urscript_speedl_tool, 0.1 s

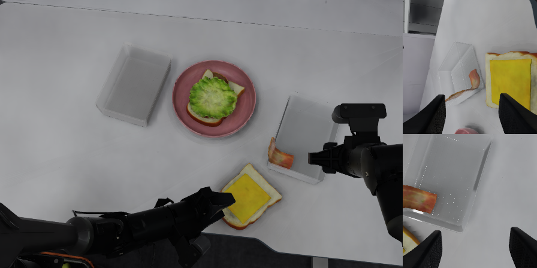R 276 737 251, 9 92 37, 100 -8 -4, 59. L 41 795 165, 84 44 32, -35 88 -31, 48. Camera 923, 0 93 37, 100 0 0

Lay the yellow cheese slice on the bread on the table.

speedl(in_tool([0.000, 0.000, 0.000, 0.00, 0.00, 0.00]), a=5) # right
rq_move(101) # right
speedl(in_tool([0.000, 0.000, 0.000, 0.00, 0.00, 0.00]), a=5) # left
rq_move(132) # left
